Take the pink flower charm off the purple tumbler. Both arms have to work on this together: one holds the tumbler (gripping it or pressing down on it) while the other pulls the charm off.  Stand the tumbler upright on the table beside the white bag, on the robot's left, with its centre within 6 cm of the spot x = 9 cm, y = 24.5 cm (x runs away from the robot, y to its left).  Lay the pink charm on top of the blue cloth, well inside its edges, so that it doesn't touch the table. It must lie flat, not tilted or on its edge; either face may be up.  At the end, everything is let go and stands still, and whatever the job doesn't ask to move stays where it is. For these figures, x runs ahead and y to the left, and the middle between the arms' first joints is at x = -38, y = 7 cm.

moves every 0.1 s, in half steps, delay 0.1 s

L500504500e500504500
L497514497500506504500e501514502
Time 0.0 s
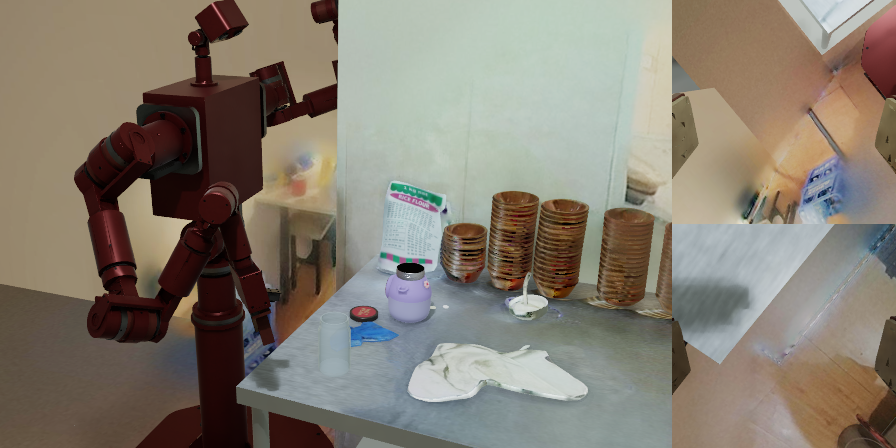C519 R462683599525597492527485405074e407671590 L523612819524597491413518454074e524598864

L496528500500510511500e498528507
L493542503502512516500e493542511
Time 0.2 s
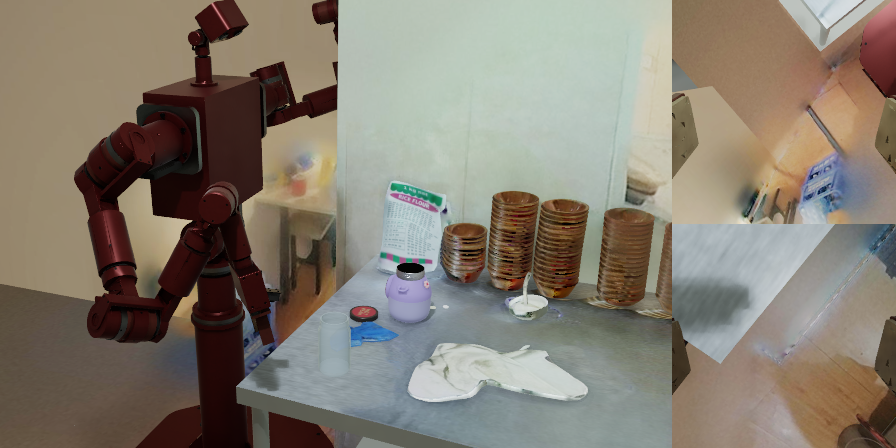C519 R462683599525597492527485405074e407671590 L523614819522597492412516456074e523599864

L487556505501514521500e490552514
L481566507501516525500e484562521
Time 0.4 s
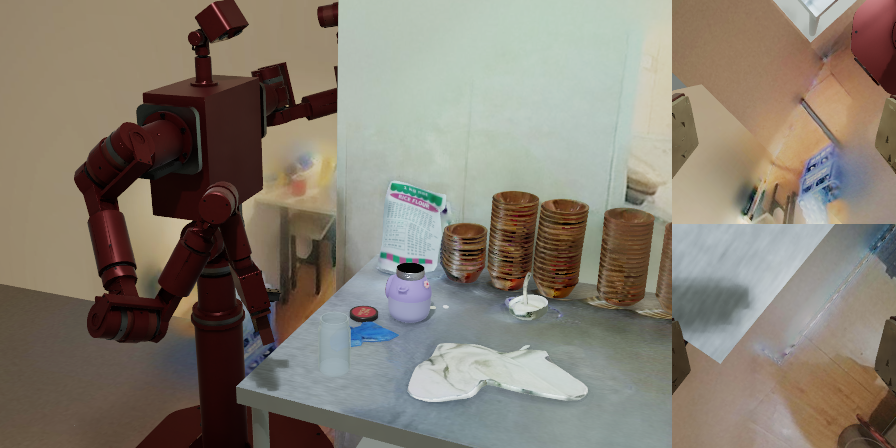C519 R462683599525597492527485405074e407671590 L522618820517598492410512459074e523603865

L474574512502518527500e477566524
L468578516500518530500e468570529
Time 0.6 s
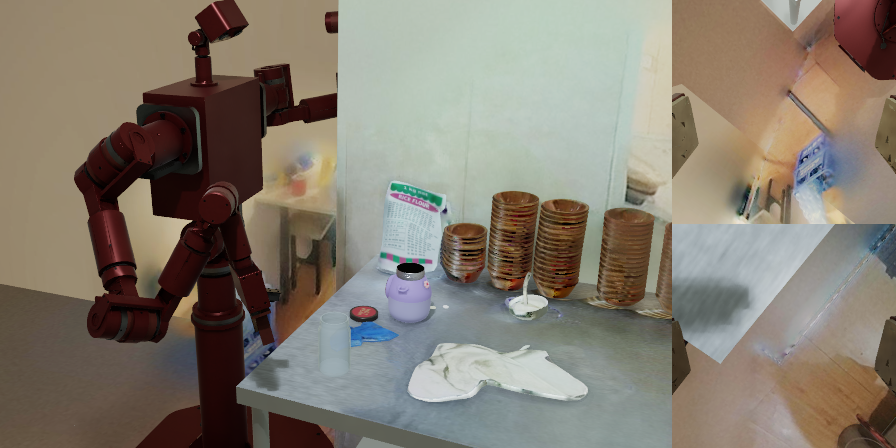C519 R462683599525597492527485405074e407671590 L519627821504600492406501466074e520611868

L460580519499520532500e459568532
L451580523500520534500e451564535
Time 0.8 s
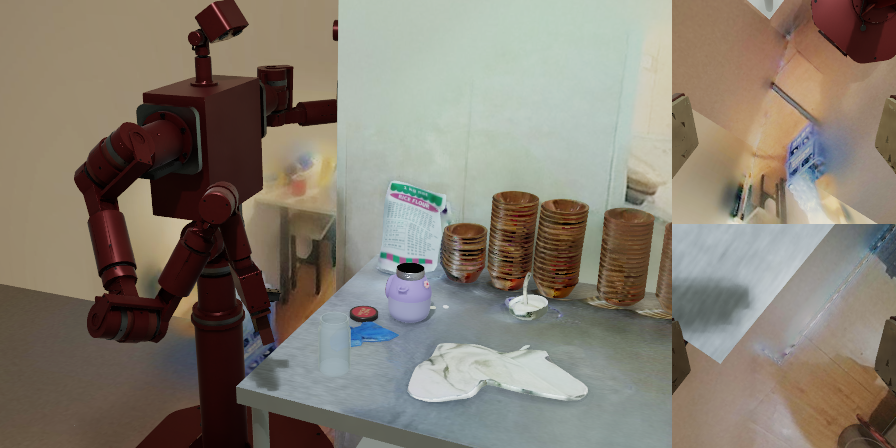C519 R462683599525597492527485405074e407671590 L516635824492599493404490473074e516618871

L444576527498518535500e444558538
L439572531496518536500e436552541
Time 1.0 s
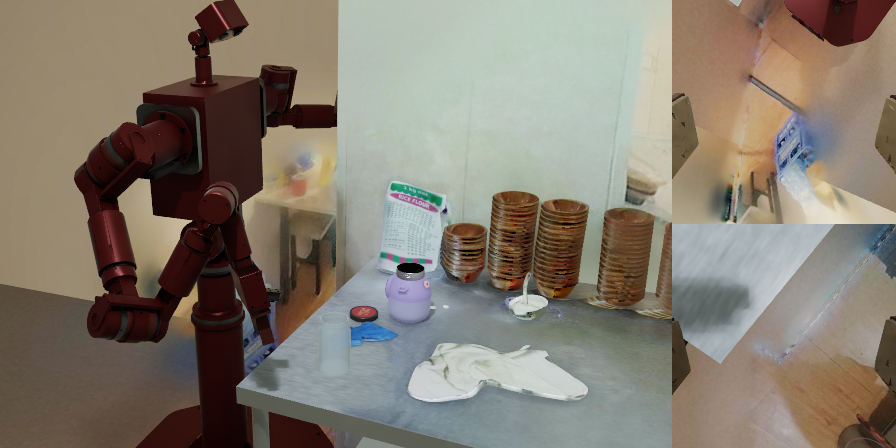C519 R462683599525597492527485405074e407671590 L510643827478597494404477481074e511624876

L433566533496518536500e433540542
L432558534495518532500e430528541
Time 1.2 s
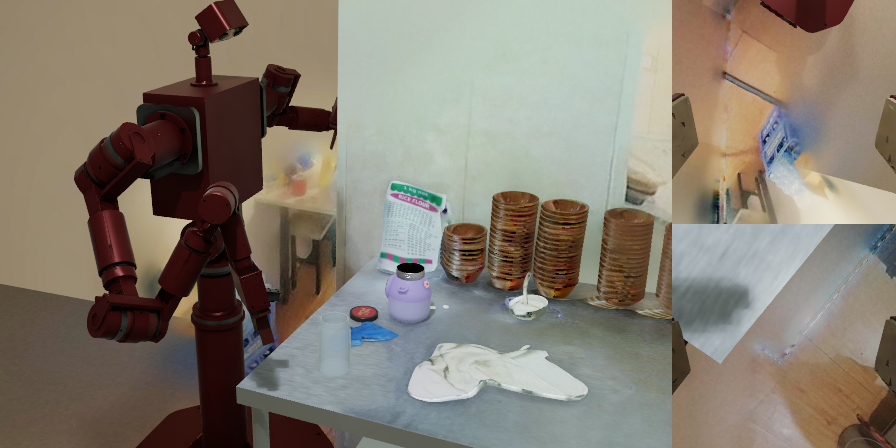C519 R462683599525597492527485405074e407671590 L503651830465594495407465488074e504629880

L430550535497516531500e432518540
L428542535497514531500e433508538
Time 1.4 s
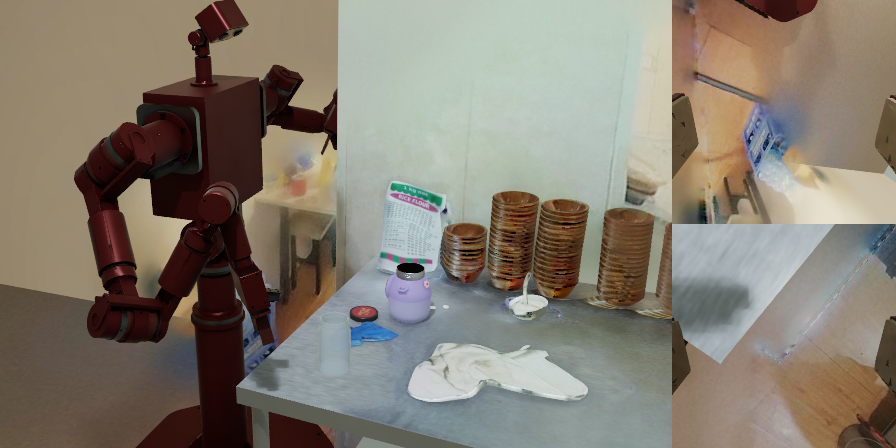C519 R462683599525597492527485405074e407671590 L498655833456590496410456494074e498632884

L430534535494512530500e435500537
L433526533495510527500e442492532
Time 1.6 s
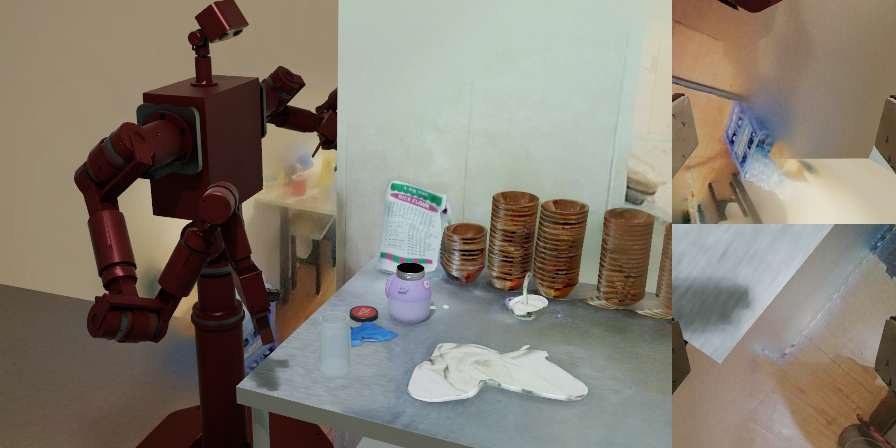C519 R462683599525597492527485405074e407671590 L488661839443582498418443501074e490632889

L439518531496510523500e448488528
L448512528494508519500e457484522
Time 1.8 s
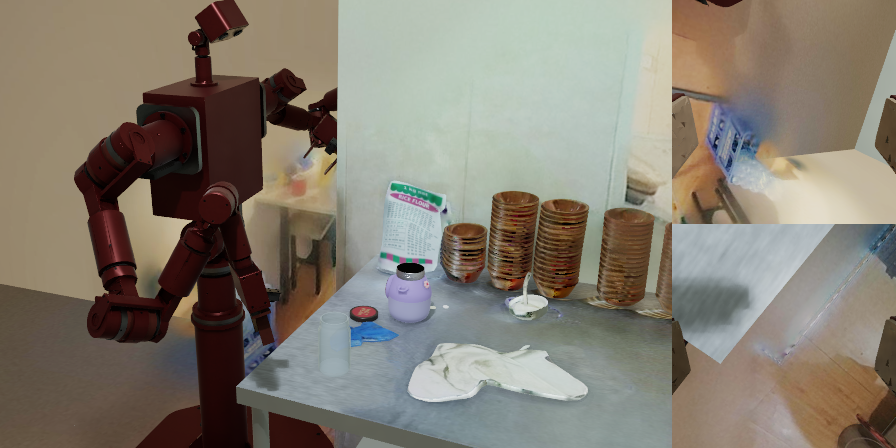C519 R462683599525597492527485405074e407671590 L481663842435576499424436505074e484631892

L457508522496506517500e467484519
L466504517497506514500e475484514
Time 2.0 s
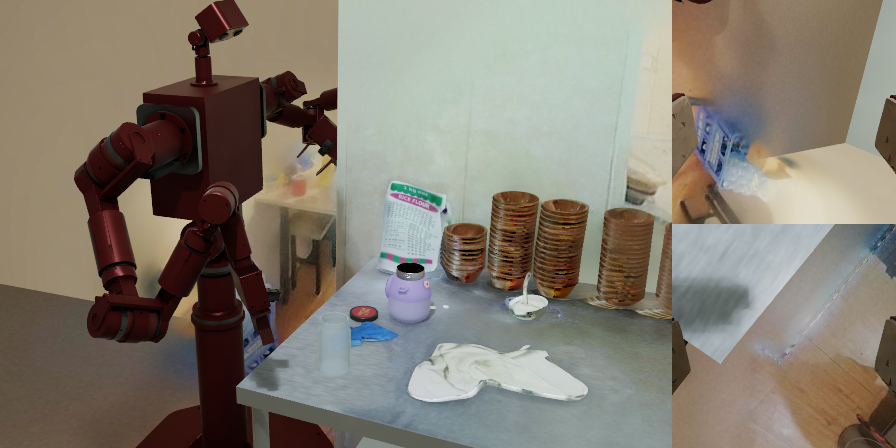C519 R462683599525597492527485405074e407671590 L476664846430572500429430508074e479629895

L474504512497504510500e484488508
L487502505e489494506
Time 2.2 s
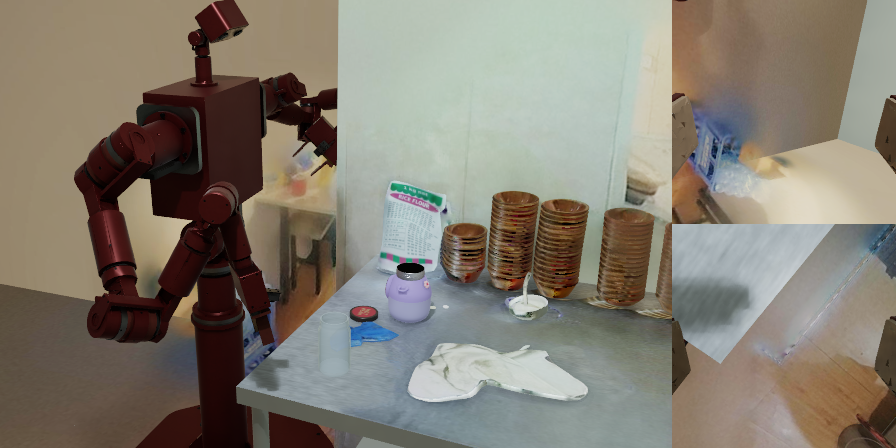C519 R462683599525597492527485405074e407671590 L472664847427568501433427510074e477628896

Le498500501
hold
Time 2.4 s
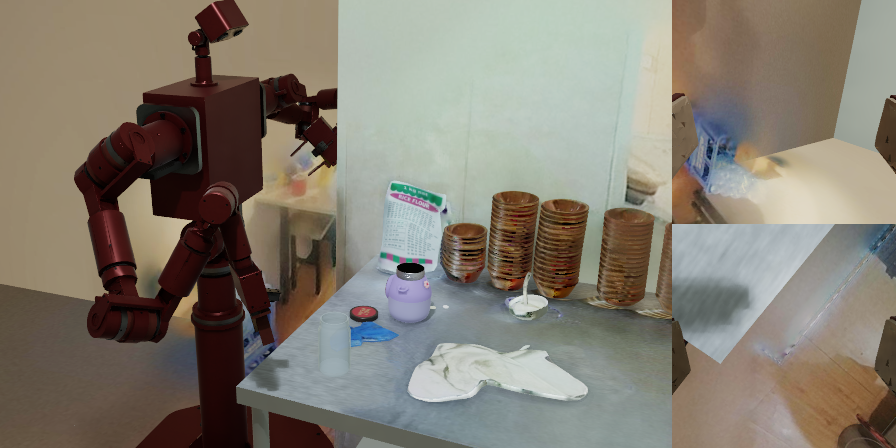C519 R462683599525597492527485405074e407671590 L471664848426567501434426510074e476627896

L501502497
L501502497
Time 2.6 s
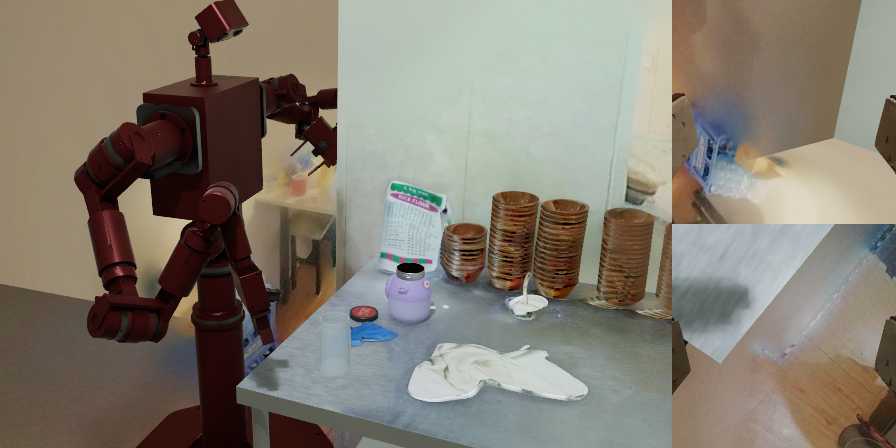C519 R462683599525597492527485405074e407671590 L471664848426567501434426510074e476627897

L503502497
hold
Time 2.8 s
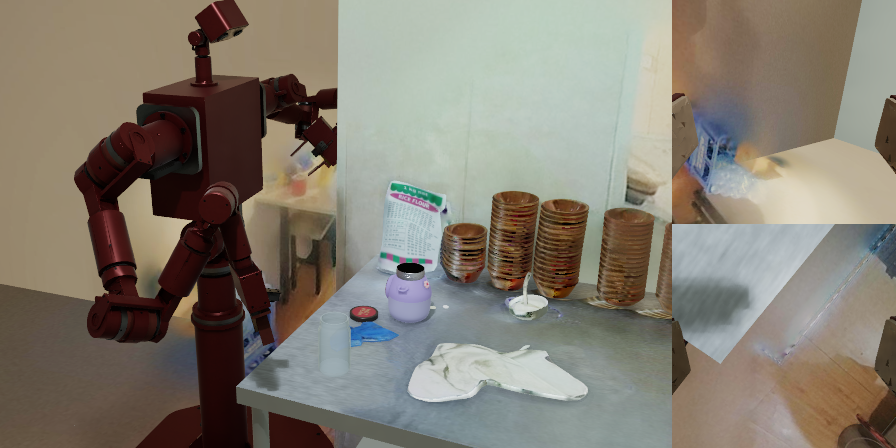C519 R462683599525597492527485405074e407671590 L471664848426567501433426510074e476627897

hold
L499508492e501508497
L498528471498492501500e501526491
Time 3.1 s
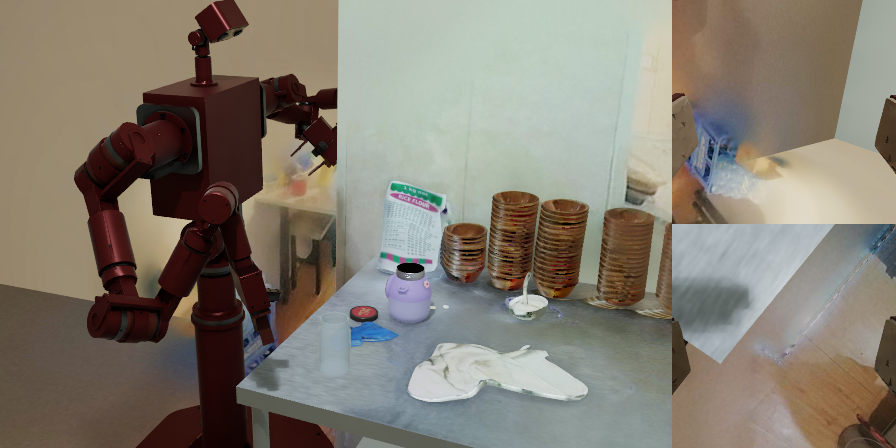C519 R462683599525597492527485405074e407671590 L471665848426567501433426511074e476627896

L494556443499480503500e494548485
L486580416497472503500e485566478
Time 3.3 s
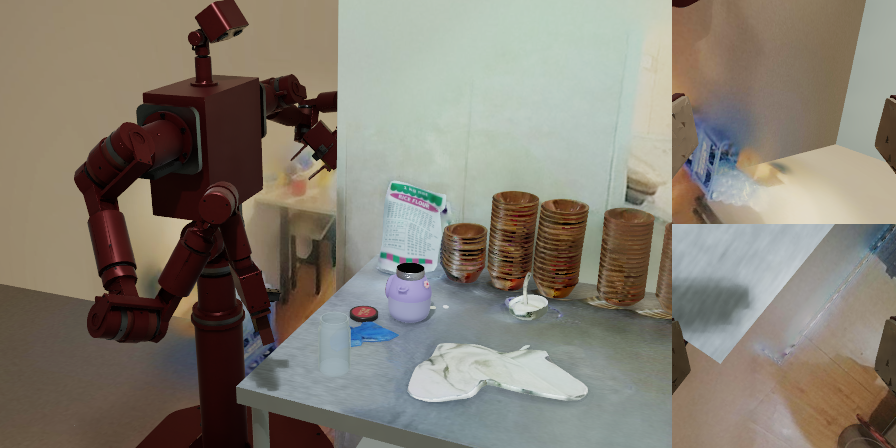C519 R462683599525597492527485405074e407671590 L471669843426568497432427508074e475631895

L476596391496464506500e470582471
L464604370495454510500e450594463
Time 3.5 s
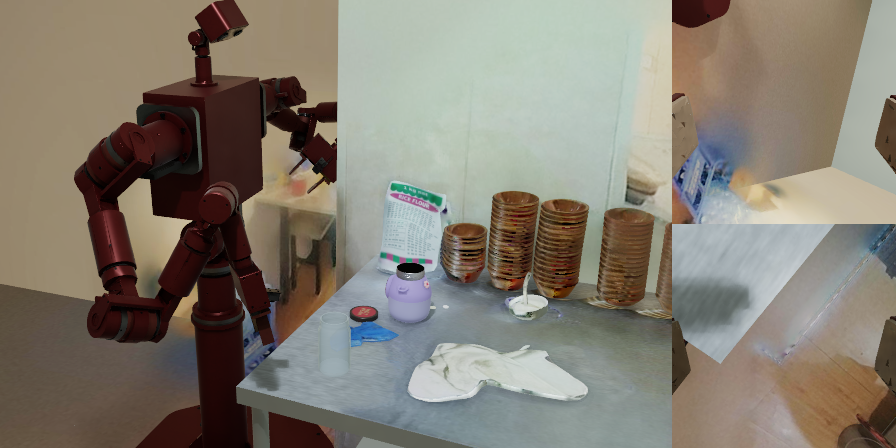C519 R462683599525597492527485405074e407671590 L469678833427567487433426500074e473639892

L454604353496446512500e424598456
L442600340495438515500e398594449
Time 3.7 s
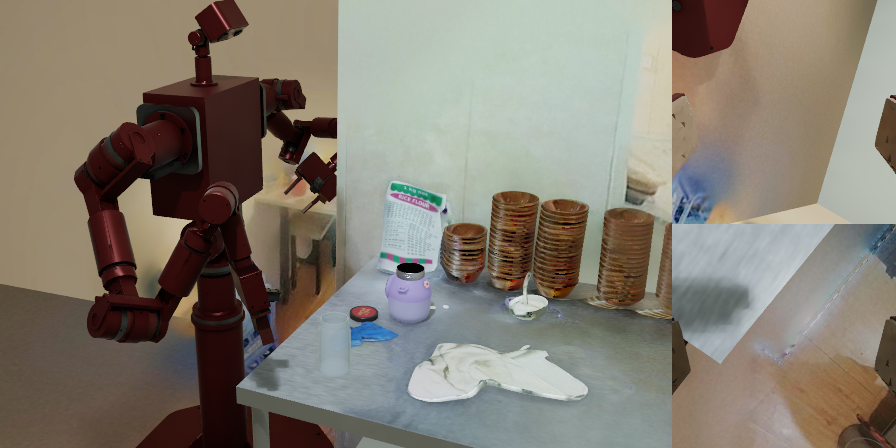C519 R462683599525597492527485405074e407671590 L465690818428564472437423489074e467649888

L440588339496432518500e373580445
L443572342500428523500e357562438
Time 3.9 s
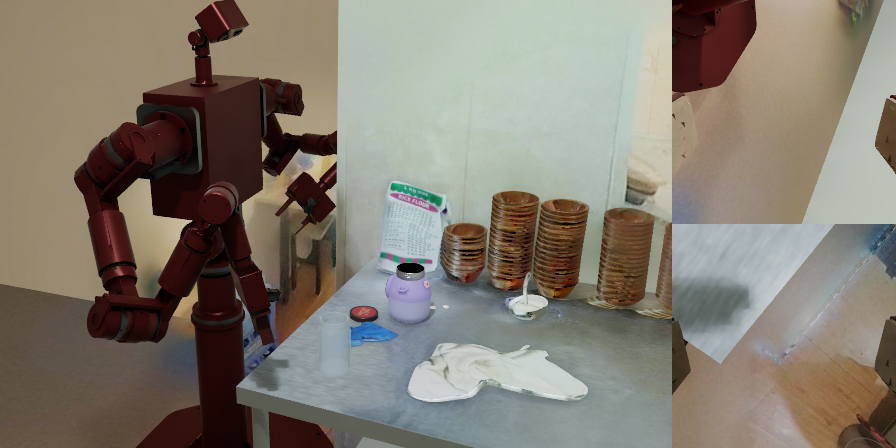C519 R462683599525597492527485405074e407671590 L461698805432560459443421479074e460657884

L452556354501426525500e348540431
L462542371502426527500e341516429
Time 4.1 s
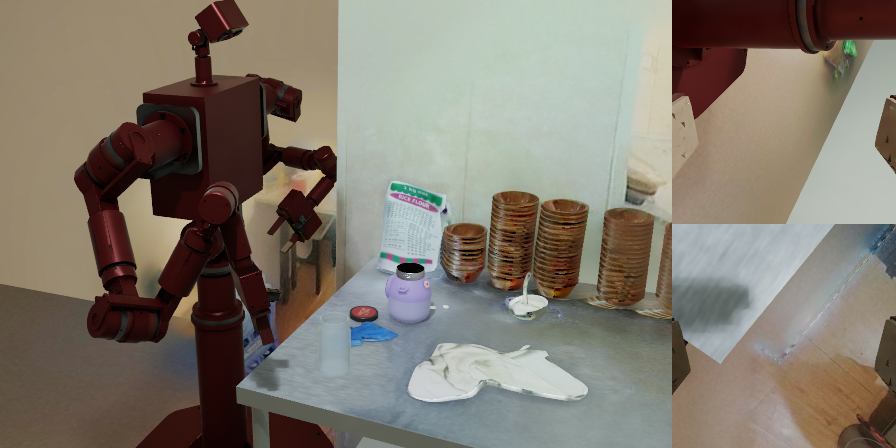C519 R462683599525597492527485405074e407671590 L454708784444554437462416462074e441665875

L472530391504426528500e345494428
L482524417507432525500e359476431
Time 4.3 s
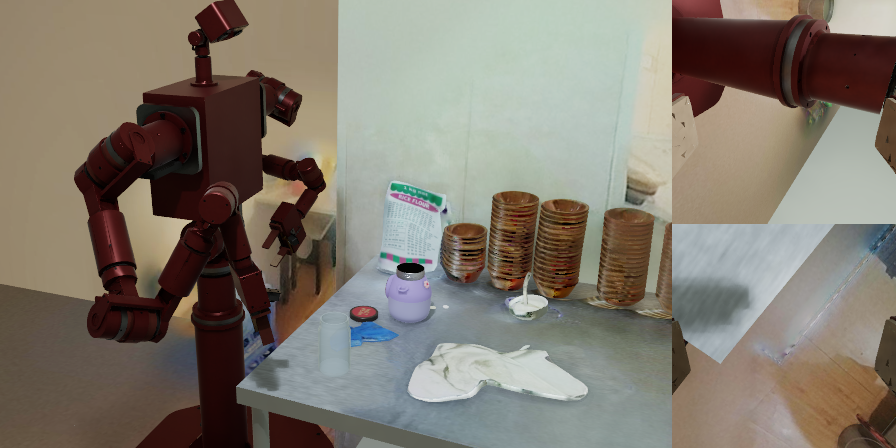C519 R462683599525597492527485405074e407671590 L450712770458550424483413453074e424666868

L490518440506440521500e380466436
L497512458504452518500e406464443
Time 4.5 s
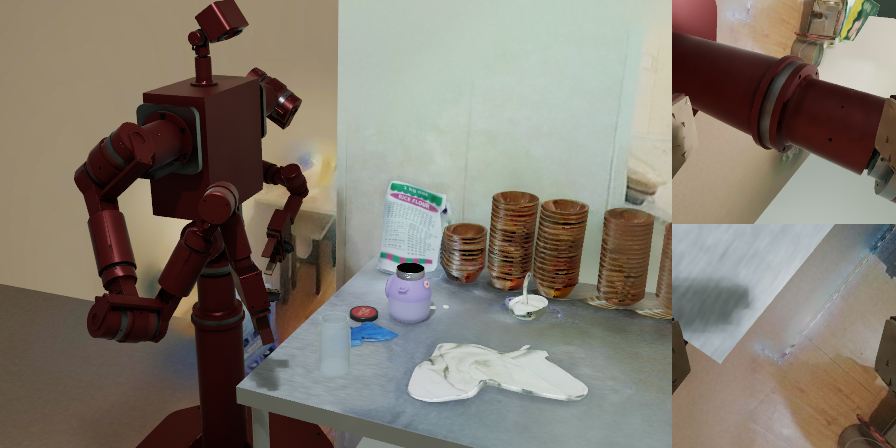C519 R462683599525597492527485405074e407671590 L449714762474549417503414449074e410663861

L498510477505464513500e433470457
L498506490504480509500e461480476
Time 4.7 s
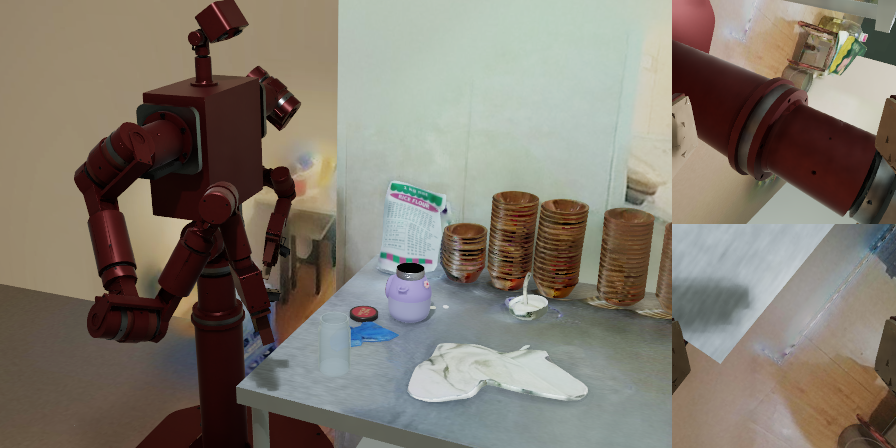C519 R462683599525597492527485405074e407671590 L449715758483549414514415449074e402660856

L499502496501494504500e488494492
hold
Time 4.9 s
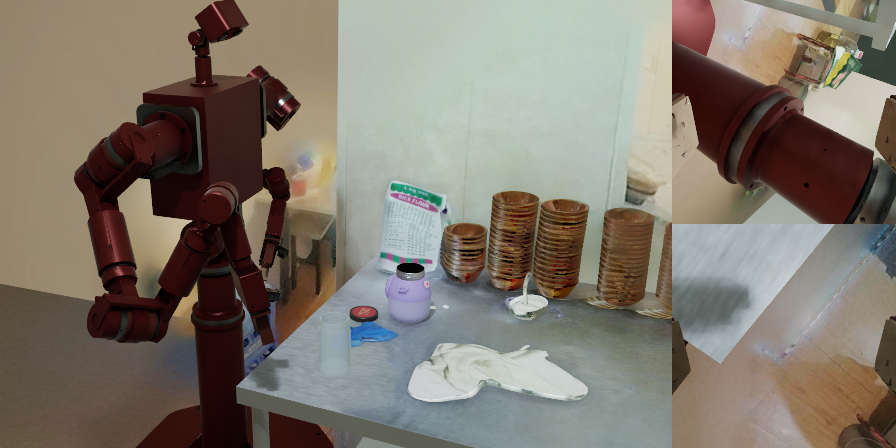C519 R462683599525597492527485405074e407671590 L449716757489550414522417449074e397658853

hold
hold
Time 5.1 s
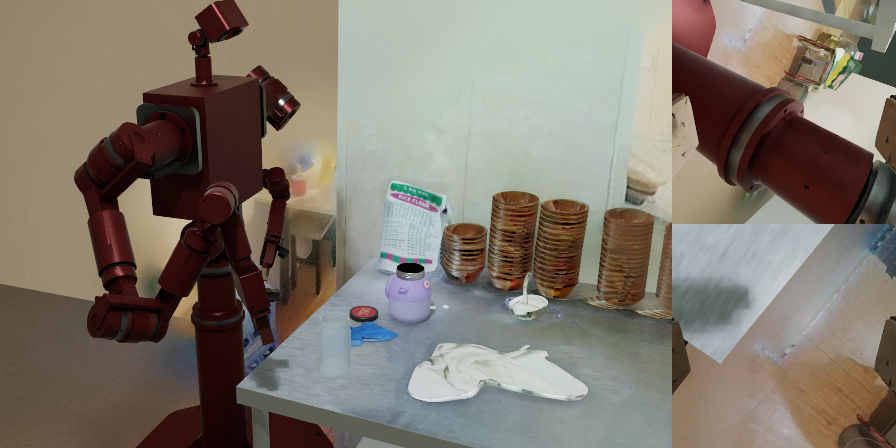C519 R462683599525597492527485405074e407671590 L449716757489550414522417449074e397658853

hold
L506500493501500497500e502506495
L523500476500504489500e512522481
L546496453498510477500e529546464
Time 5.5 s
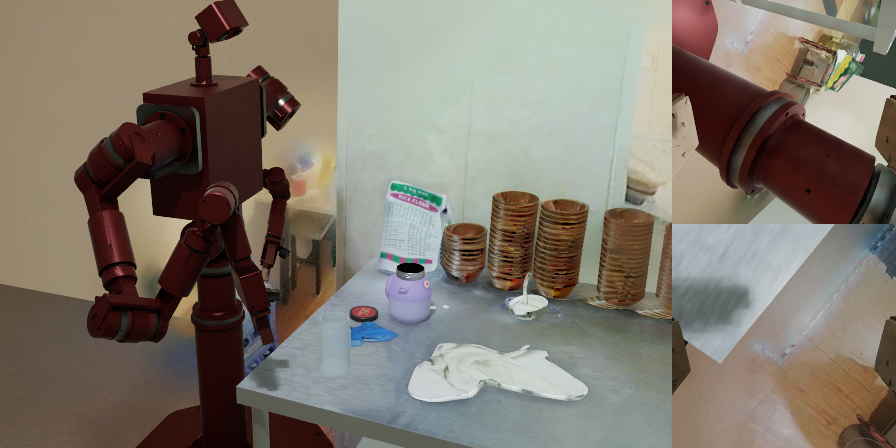C519 R462683599525597492527485405074e407671590 L451716756490551414520417448074e398659852

L568488432498514467500e545562449
L592478414498514456500e563572434
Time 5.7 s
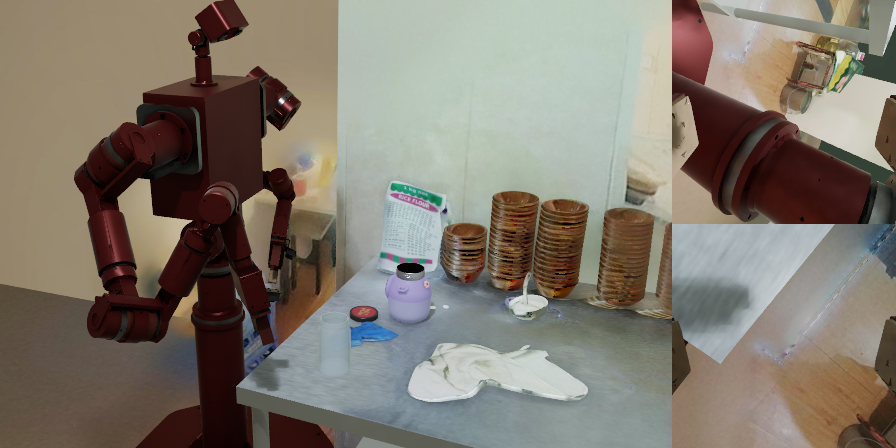C519 R462683599525597492527485405074e407671590 L457715750492551414509415448074e402665847

L608462402500514449500e577576420
L625442394502514442500e595574407
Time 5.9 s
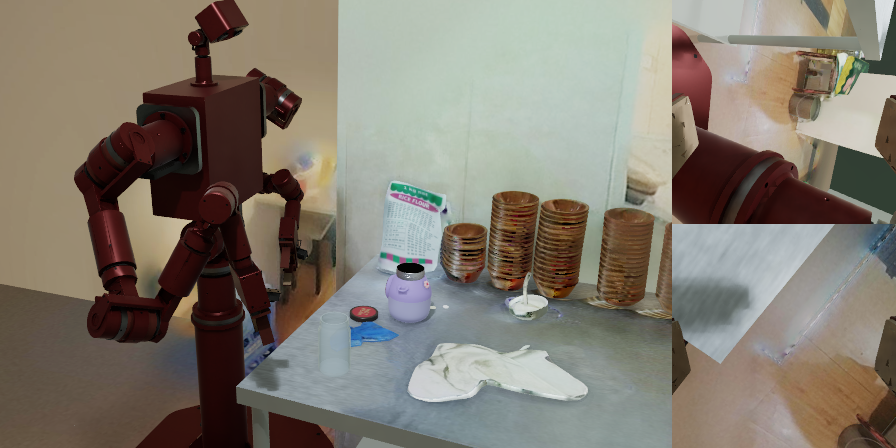C519 R462683599525597492527485405074e407671590 L467713741496552415491415448074e409673840

L632420391501512435500e605564399
L637394393500510432500e614552393
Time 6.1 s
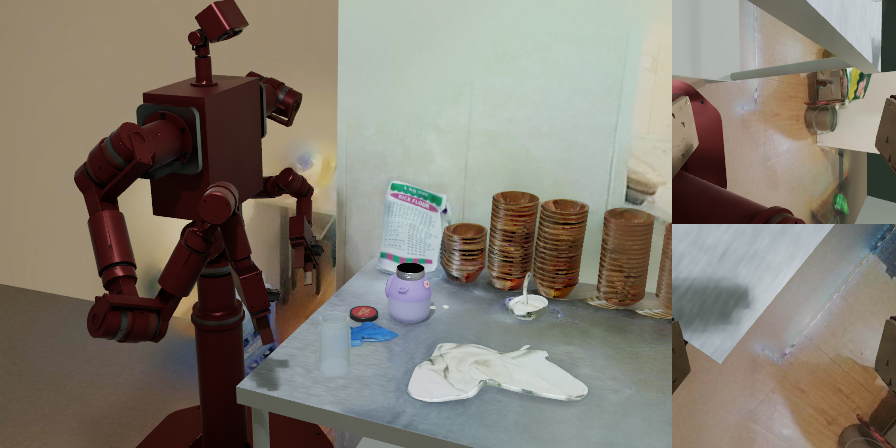C519 R462683599525597492527485405074e407671590 L480706729504553415469420449074e419680830

L631370400500506432500e618536392
L620354410501500434500e615518397
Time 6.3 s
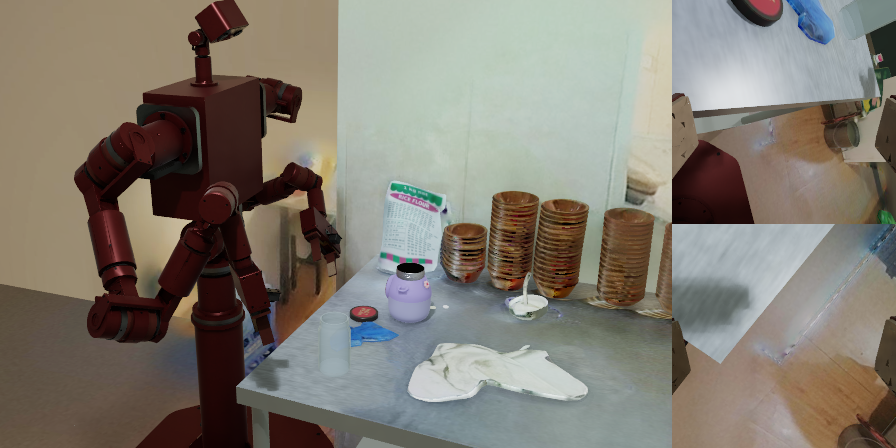C519 R462683599525597492527485405074e407671590 L495694718514551415448431450074e431685818

L602348424498496439500e605504405
L580352440497496446500e591492417
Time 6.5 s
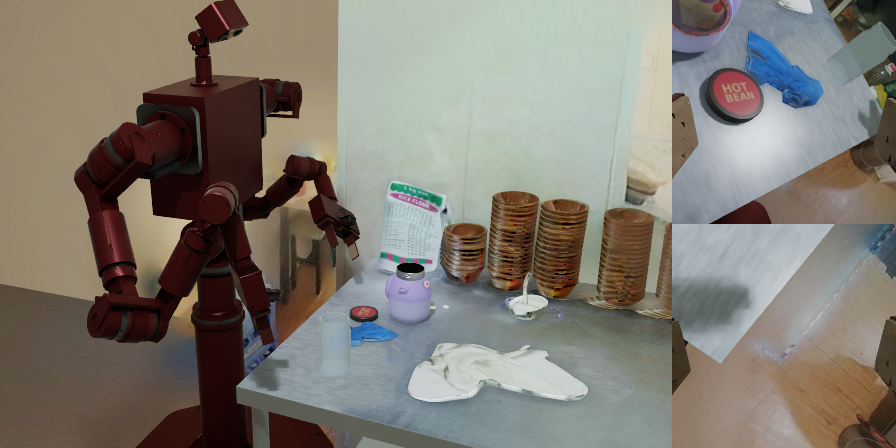C519 R462683599525597492527485405074e407671590 L507678709526546415433445449074e443687808

L559368457497496456500e575486432
L536398471496494467500e554486450
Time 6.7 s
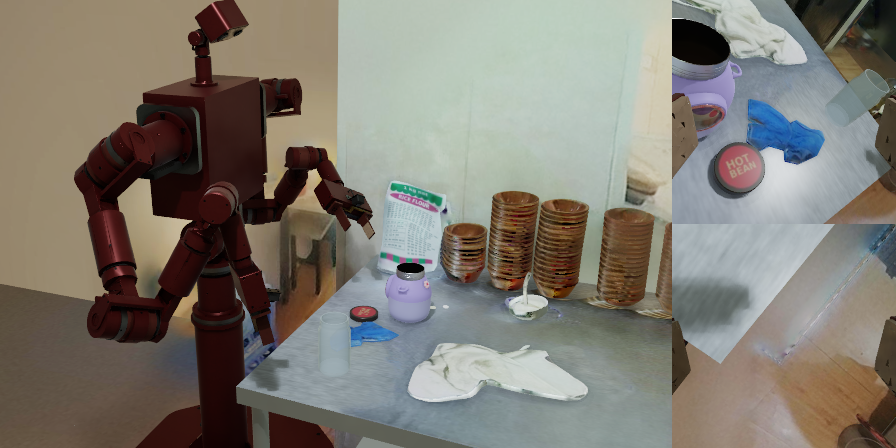C519 R462683599525597492527485405074e407671590 L515663703536539415425458449074e452686800

L520438484497496480500e533490473
L506478493500500494500e513496489
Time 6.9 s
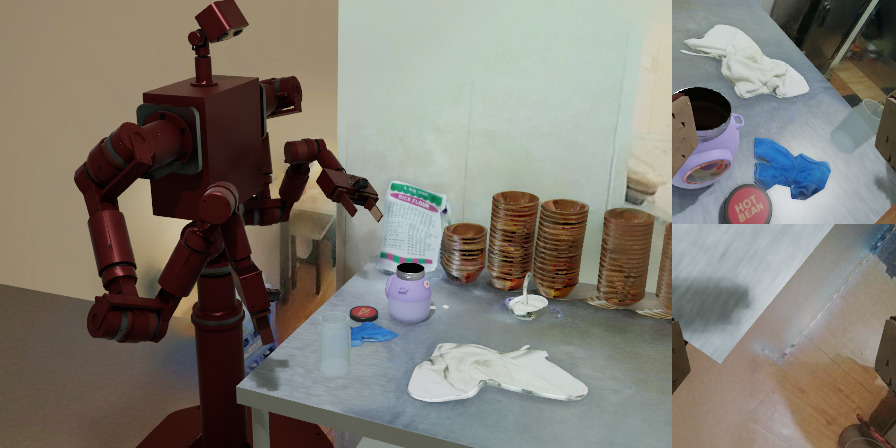C519 R462683599525597492527485405074e407671590 L518654700541534416422466448074e457685795

L501496497
hold
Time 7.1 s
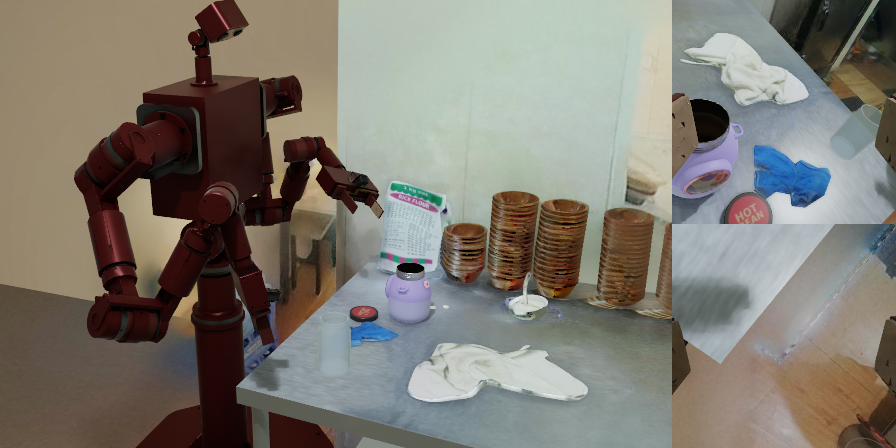C519 R462683599525597492527485405074e407671590 L518652699542534416421467448074e458684794

hold
hold
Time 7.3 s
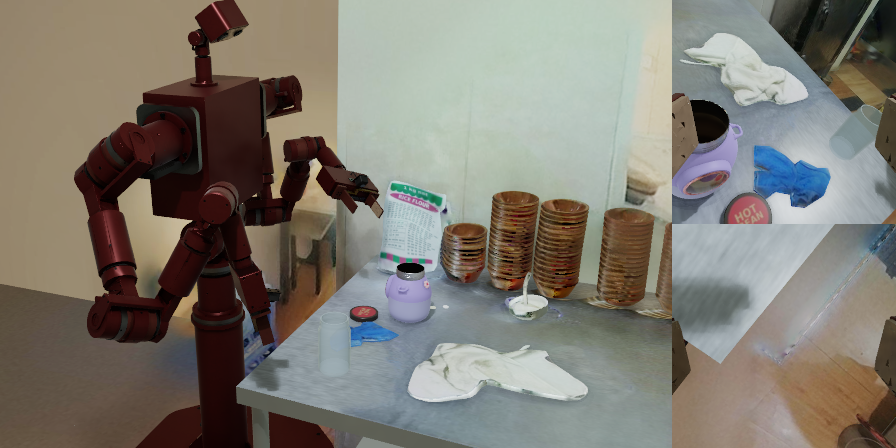C519 R462683599525597492527485405074e407671590 L518652699542534416421467448074e458684794

L502506499503498501500e499500498
L508524493506492504500e501498497
L517548487511486507500e506498498
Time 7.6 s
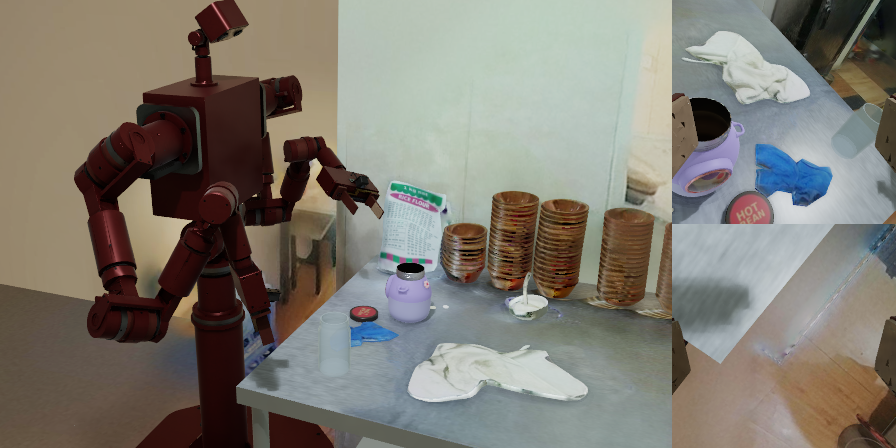C519 R462683599525597492527485405074e407671590 L518653699542535416422467447074e458684794

L527566486517478506500e509498495
L530574484520472503500e512496491
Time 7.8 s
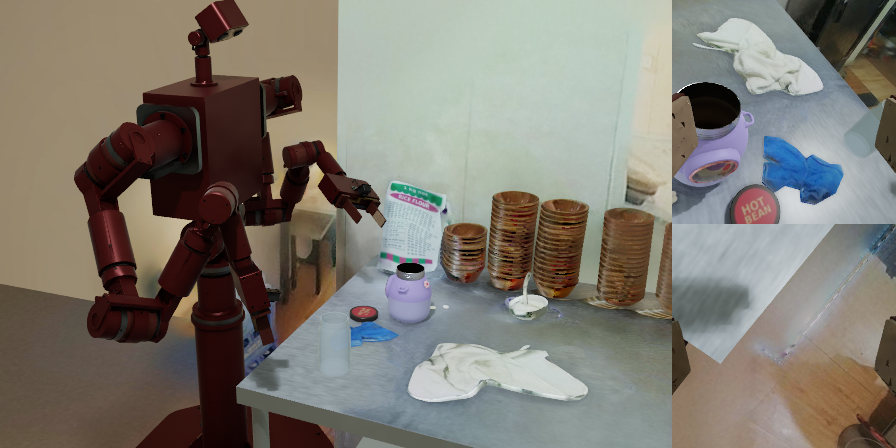C519 R462683599525597492527485405074e407671590 L521660698547541422428467439074e458684793

L534576489521468499500e514494491
L536574493521466494500e513494489
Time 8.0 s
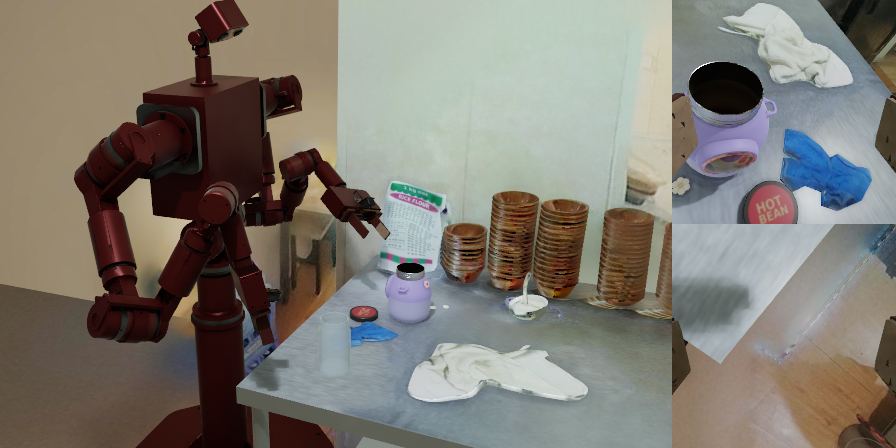C519 R462683599525597492527485405074e407671590 L524668696555547431436471429074e460683792

L535562497519466487500e513494489
L533546498513466478500e514494491
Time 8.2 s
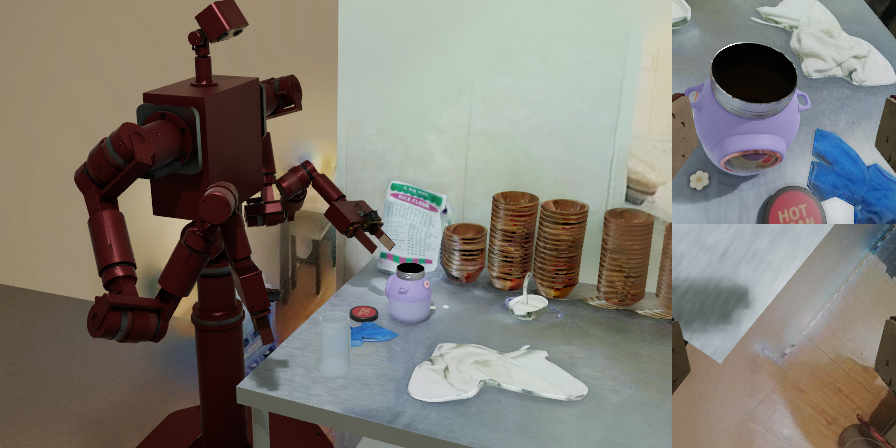C519 R462683599525597492527485405074e407671590 L528676696565550443445479419074e461683791

L529528498510470471500e513494489
L519512495507476467500e513494489
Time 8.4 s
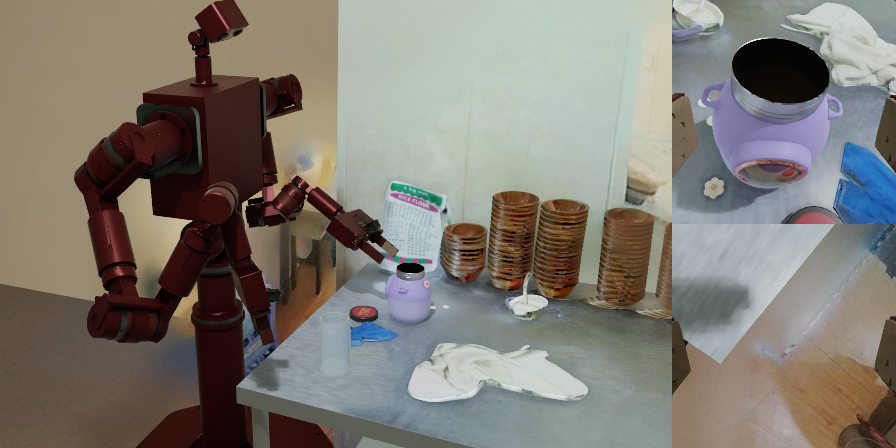C519 R462683599525597492527485405074e407671590 L532680695576546454454487412074e462682790

L514504493502482465500e512494491
L507492489498488467500e508496493
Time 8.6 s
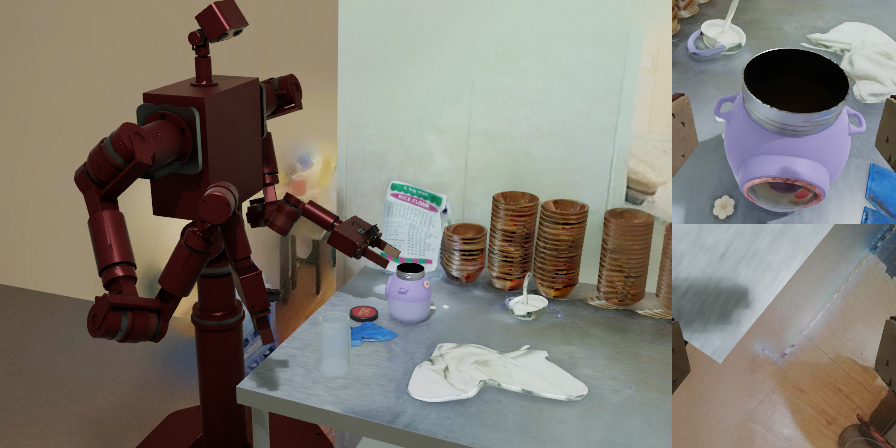C519 R462683599525597492527485405074e407671590 L534682695585537462461494408074e464681789

L503490490500492470500e507496491
L498490490500496477500e506496493
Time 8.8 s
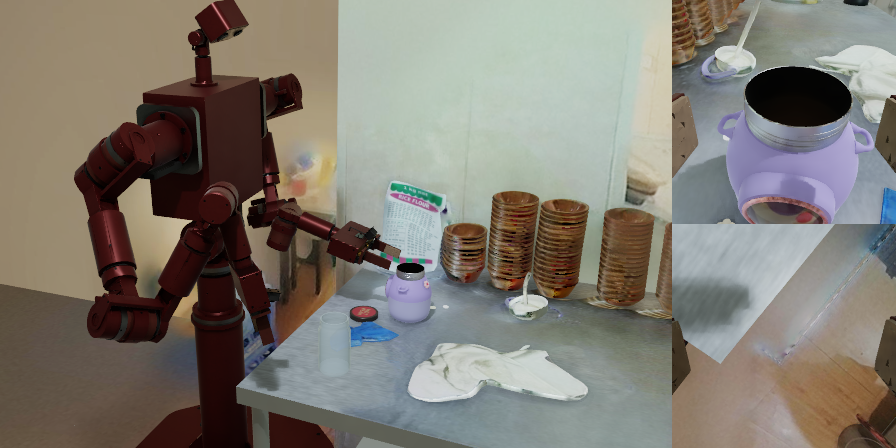C519 R462683599525597492527485405074e407671590 L534681694589528465464497407074e464681788

L497494493500498487500e503498497
L499498496e502500499
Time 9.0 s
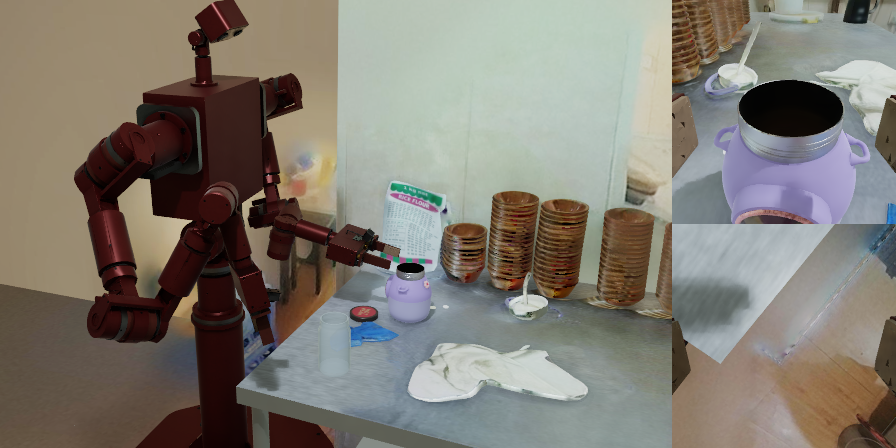C519 R462683599525597492527485405074e407671590 L534680693592520466465500406074e465680787

hold
hold
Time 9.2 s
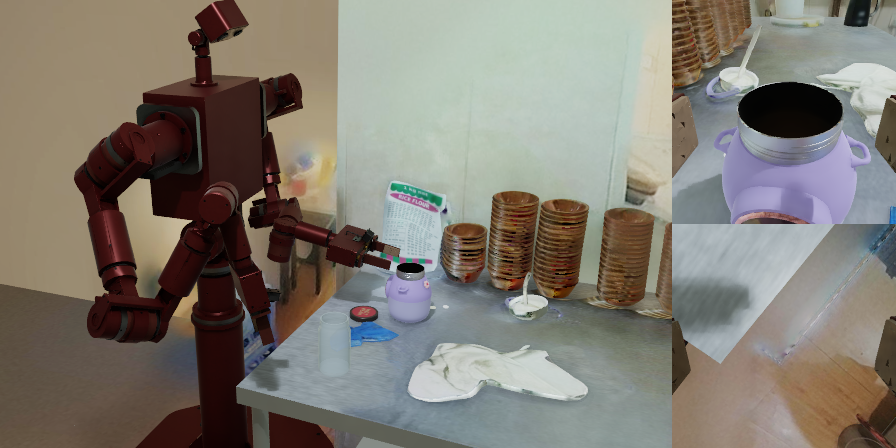C519 R462683599525597492527485405074e407671590 L534680692592518466466501406074e465680787

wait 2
L526508488e517494494
L572524469e543482478
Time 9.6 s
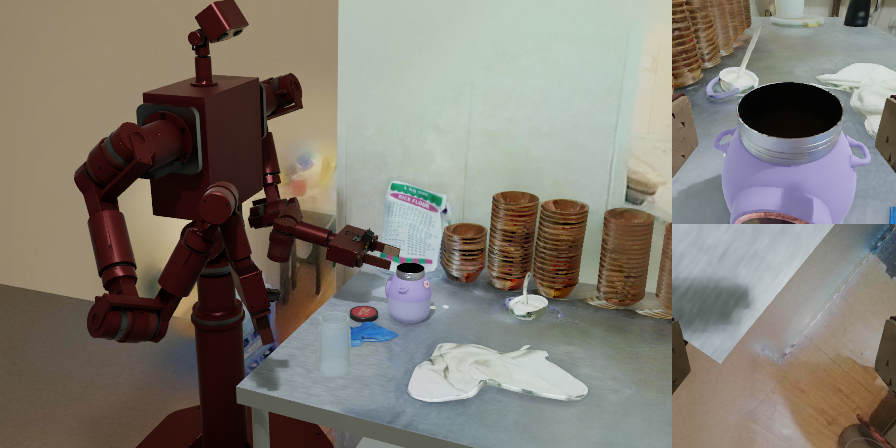C519 R462683599525597492527485405074e407671590 L535680692593518466466501406074e467680786

L578526469e544478475
L539510485e524490489
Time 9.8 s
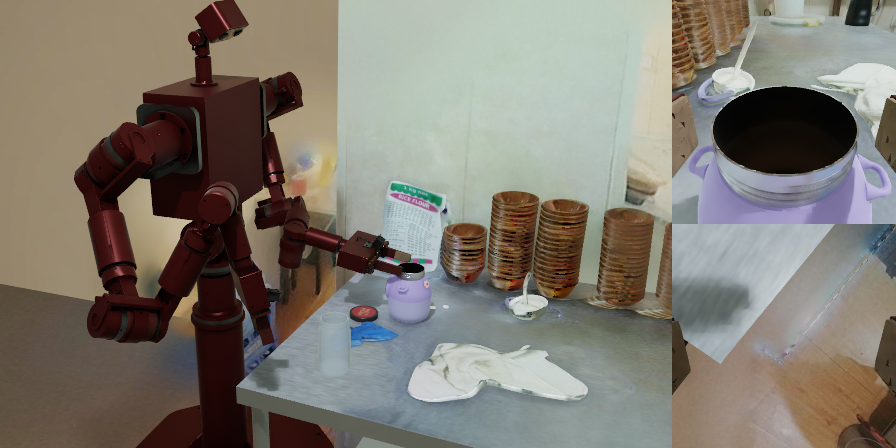C519 R462683599525597492527485405074e407671590 L543683689593518467466501406074e470678784

L509498496
L500500500
